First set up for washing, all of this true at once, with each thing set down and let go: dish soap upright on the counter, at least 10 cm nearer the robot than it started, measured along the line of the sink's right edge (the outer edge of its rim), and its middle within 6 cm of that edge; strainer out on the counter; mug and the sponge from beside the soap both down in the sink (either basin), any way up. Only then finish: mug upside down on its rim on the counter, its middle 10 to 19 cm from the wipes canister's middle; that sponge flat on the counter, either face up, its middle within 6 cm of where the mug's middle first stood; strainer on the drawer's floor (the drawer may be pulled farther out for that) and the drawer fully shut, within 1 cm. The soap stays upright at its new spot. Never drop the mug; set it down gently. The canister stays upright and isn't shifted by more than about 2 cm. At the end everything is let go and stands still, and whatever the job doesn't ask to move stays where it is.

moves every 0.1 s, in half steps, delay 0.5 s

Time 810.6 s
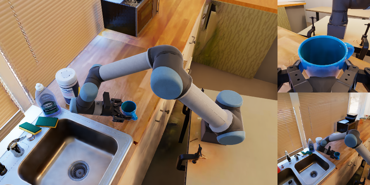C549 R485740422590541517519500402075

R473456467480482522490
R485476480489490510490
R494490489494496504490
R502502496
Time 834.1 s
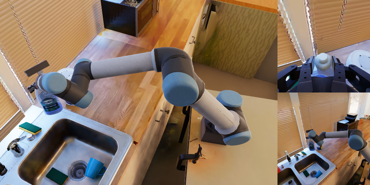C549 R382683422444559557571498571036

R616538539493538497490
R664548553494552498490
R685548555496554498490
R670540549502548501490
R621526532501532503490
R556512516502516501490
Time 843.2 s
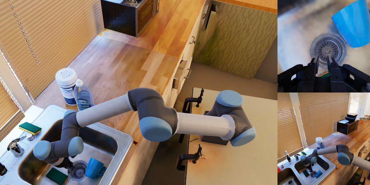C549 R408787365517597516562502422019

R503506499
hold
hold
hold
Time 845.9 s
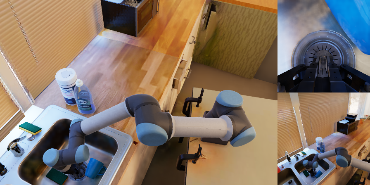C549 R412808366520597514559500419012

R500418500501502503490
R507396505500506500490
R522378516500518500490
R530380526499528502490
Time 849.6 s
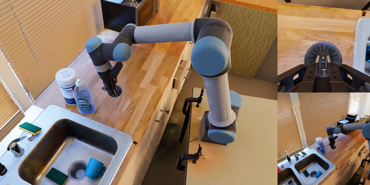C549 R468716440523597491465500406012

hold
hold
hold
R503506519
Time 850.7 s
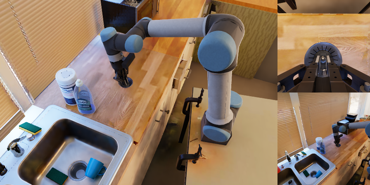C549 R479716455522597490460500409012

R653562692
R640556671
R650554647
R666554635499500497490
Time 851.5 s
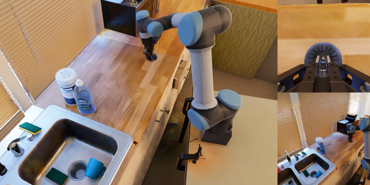C549 R517736530520598492460500409012

R511508505
R499504497
R498504499
hold
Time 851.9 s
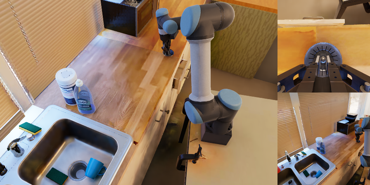C549 R550745553521597490459500409012

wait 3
R500500500499500497514
R500500500499500497509
R500482500500500500509
R500464500
R508440497503500508500
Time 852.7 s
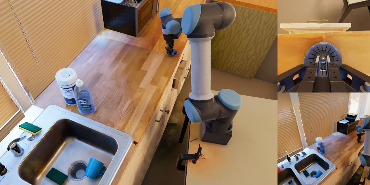C549 R554747555521597490459500409012

R518430494507500514500
R523440492508500517500
R521460492508500517500
R513482495504500511500
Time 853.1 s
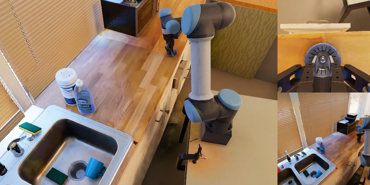C549 R554746555522597490459500409023

R507490499
R502496501
R502496501
hold
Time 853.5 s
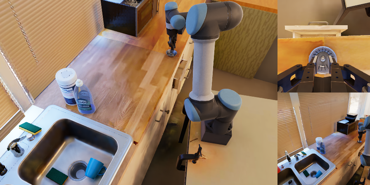C549 R556735554514599493459500409022

hold
R515504500502500505500
R553520494504500517500
R595536486509502530500
R619542477515502537500
R610536473520500535500
R577524477516498524500
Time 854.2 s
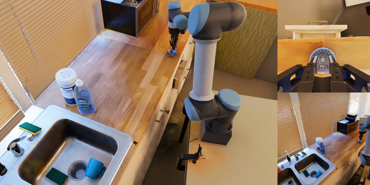C549 R558734553511599495459500409022

R538510488509500510500
R510502498
hold
hold
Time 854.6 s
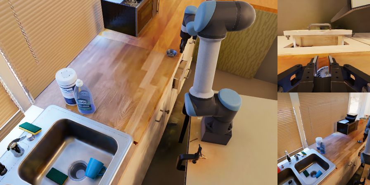C549 R571739551496600499459498409022

hold
R498518506501500503500
R492564518503500508500
R487624529506500516500
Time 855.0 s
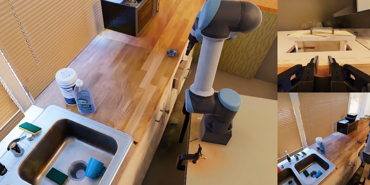C549 R581742548486599506459500409022

R483666530508500521500
R482676516509500524500
R481654503508500521500
R487606494505500513500
R493552495
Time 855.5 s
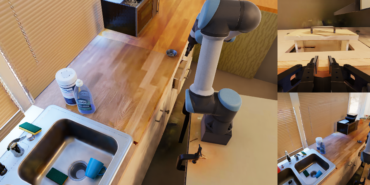C549 R580749551483598508459500409022

R499516497
R499504497
R499504497
R499504497
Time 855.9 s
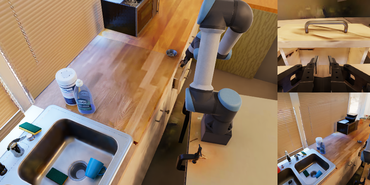C549 R577777554470594514459500409022

hold
hold
hold
R511500494
R522500490
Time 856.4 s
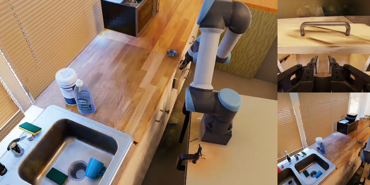C549 R576781553469594514459500409022

R532500487
R532498487
R525496491
R526496490
R528498490
R534498486
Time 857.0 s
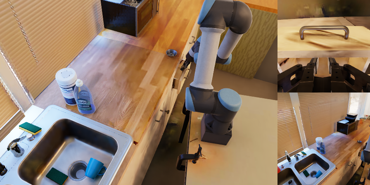C549 R578781552469594514459500409022

R532498487
R532496487
R533496488
R534496486
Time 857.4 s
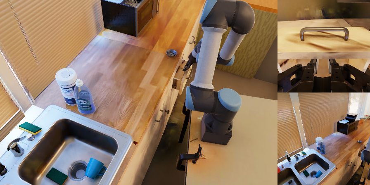C549 R583781550469594514459500409022

R524496491
R524496491
R526498490
R534498486
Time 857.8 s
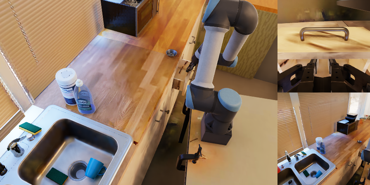C549 R587781548469594514459500409022

R534498486
R526496490
R512466497
R497436503
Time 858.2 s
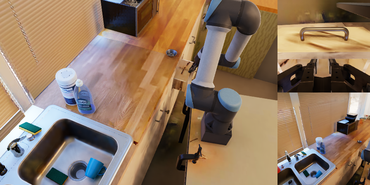C549 R592781546469594514459500409022

R485396509
R478380510
R457374514497500492500
R441382516495500487500
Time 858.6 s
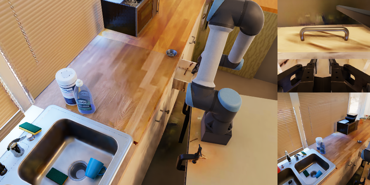C549 R597781543469594514459500409022

R422392519493500482500
R418396519493498480500
R423412517493498482500
R435424515496500485500
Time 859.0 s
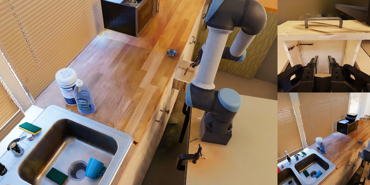C549 R594764544469594513459499409022

R464456508497500492500
R484476506
R501494503
R501496503
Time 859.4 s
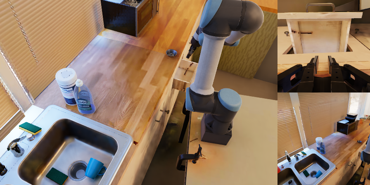C549 R581745547479597508459499409022

hold
hold
hold
R464500513
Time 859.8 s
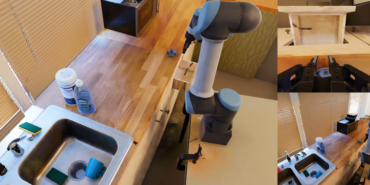C549 R574738548484598506459499409022

R392506534
R359510540
R405508524
R471504507
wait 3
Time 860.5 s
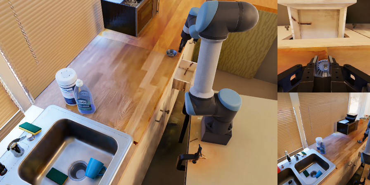C549 R564738552484598506459499409022

R497520503
R491552505
R489568506
R493546501
R496518498
R499502497
